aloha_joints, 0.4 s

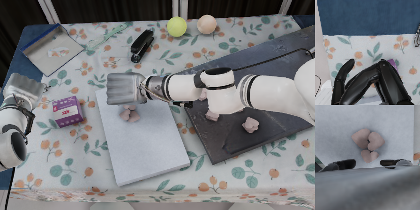R joints 84 -111 24 -42 -146 20 20, 435 161 54, 15 1 -99, 0 100 1, 45, tips -14 92 126, -24 130 141, -27 82 85, -45 82 84, -55 84 61. L joints -74 -69 29 -117 3 74 50, 371 417 105, -13 11 -99, 99 -2 -13, 54, tips 32 86 125, 48 131 135, 39 81 78, 58 80 75, 65 81 52. Camera 21 16 740, 50 8 -86, 4 -100 -7
[-1.294, -1.204, 0.511, -2.038, 0.051, 1.299, 0.870, 0.56, 0.032, 0.086, 0.125, 0.048, 0.131, 0.135, 0.039, 0.081, 0.078, 0.058, 0.080, 0.075, 0.065, 0.081, 0.052, 1.463, -1.942, 0.419, -0.740, -2.556, 0.353, 0.343, 0.46, -0.014, 0.092, 0.126, -0.024, 0.130, 0.141, -0.027, 0.082, 0.085, -0.045, 0.082, 0.084, -0.055, 0.084, 0.061]

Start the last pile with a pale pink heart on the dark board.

[-1.294, -1.204, 0.511, -2.038, 0.051, 1.299, 0.870, 0.58, 0.031, 0.087, 0.124, 0.048, 0.131, 0.135, 0.039, 0.081, 0.078, 0.058, 0.080, 0.075, 0.065, 0.081, 0.053, 1.485, -1.966, 0.408, -0.695, -2.556, 0.374, 0.359, 0.46, -0.014, 0.093, 0.126, -0.024, 0.129, 0.141, -0.027, 0.082, 0.085, -0.045, 0.082, 0.084, -0.055, 0.084, 0.062]
